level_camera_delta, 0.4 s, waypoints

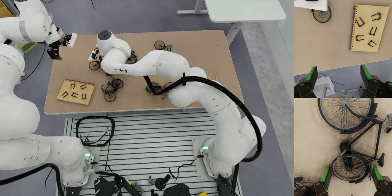R -237 1020 665, -8 99 6, 15 -5 99, 76. L -461 805 632, -1 100 2, -14 2 -99, 81. Camera 1028, 0 91 41, 100 0 0

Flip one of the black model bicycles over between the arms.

R500477501500500500459 L500500500500500500500
